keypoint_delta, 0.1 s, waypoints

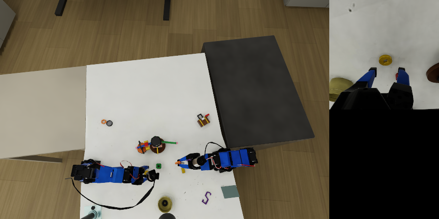R 60 801 23, -87 48 -7, -6 3 100, 9. L -97 860 -15, 39 92 -3, 8 0 100, 40. Camera 894, -1 94 33, 100 1 0

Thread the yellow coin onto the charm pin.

R501501501498499507499499488 L501508500499501504498501495
